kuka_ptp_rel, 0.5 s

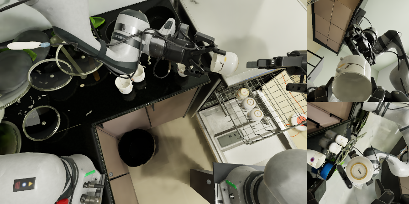R joints -41 18 8 -137 55 85 85, 381 -274 222, 0 99 -13, -46 12 88, 89. L joints 10 35 -38 -125 -85 108 33, 373 -170 233, -31 -95 3, 49 -13 86, 66. Camera 66 -2 718, 32 6 -94, 7 -100 -4

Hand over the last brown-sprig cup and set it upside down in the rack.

R: PTP_REL {A1 -0.30, A2 -0.10, A3 0.38, A4 -0.15, A5 0.02, A6 0.08, A7 -0.13}
R: GRIP(88.9)
L: PTP_REL {A1 0.25, A2 0.42, A3 -0.35, A4 0.22, A5 0.15, A6 0.07, A7 0.00}
L: GRIP(26.0)
